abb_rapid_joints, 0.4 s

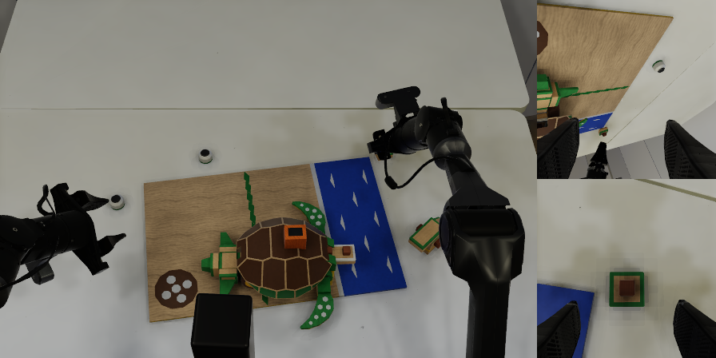R joints 3 136 -109 13 39 -24, 577 -229 68, 50 19 -84, 35 -94 0, 59. L joints 8 65 -37 -50 37 -74, 294 253 187, 63 -37 -69, 75 52 41, 54. Camera -239 -34 1082, 58 3 -82, 6 -100 0
T_ROB_R: MoveAbsJ [3.4,136.1,-109.5,13.2,38.7,-24.5], vmax, fine, tool0;
T_ROB_R: g_MoveTo 58.6;
T_ROB_L: MoveAbsJ [8.1,65.0,-36.9,-49.6,36.8,-73.7], vmax, fine, tool0;
T_ROB_L: g_MoveTo 54.1;

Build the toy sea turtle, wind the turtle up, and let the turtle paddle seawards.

T_ROB_R: MoveAbsJ [4.0,143.1,-116.0,12.1,37.7,-23.5], vmax, fine, tool0;
T_ROB_R: g_MoveTo 59.3;
T_ROB_L: g_MoveTo 55.0;
